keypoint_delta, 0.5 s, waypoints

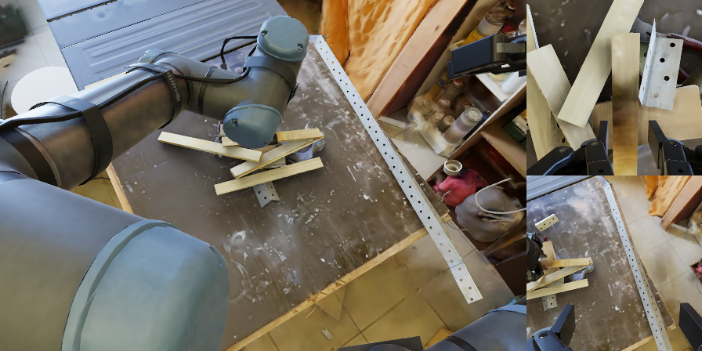R 295 340 319, -6 87 49, 99 1 11, 88. L 34 705 451, -7 99 9, -17 -10 98, 37. Camera 779, 5 90 44, 100 -6 0

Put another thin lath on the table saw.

R500500500496500500504500500 L499518500507505464494497537
